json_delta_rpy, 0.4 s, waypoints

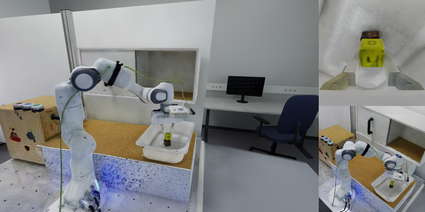R 312 -408 70, -15 -8 -99, 53 -85 -1, 36. Camera -616 -633 561, 92 28 -29, 29 -96 0

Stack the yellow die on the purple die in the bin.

{"arm": {"position": {"x": -0.8, "y": 2.7, "z": -2.8}, "rotation": {"roll": 0.1, "pitch": -1.7, "yaw": -0.1}, "grip": 0.00}}
